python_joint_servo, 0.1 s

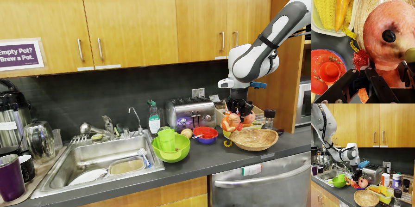R joints 3 -8 -9 -146 -13 143 -83, 466 -67 169, 8 -12 -99, -99 5 -9, 39. Camera -31 577 440, 90 -38 -21, -40 -91 -9
arm.servo_j([0.047, -0.143, -0.156, -2.542, -0.235, 2.493, -1.450])
arm.gripper.move(0.039)

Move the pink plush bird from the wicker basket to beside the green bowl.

arm.servo_j([0.155, -0.007, -0.159, -2.380, 0.087, 2.329, -1.920])
arm.gripper.move(0.000)
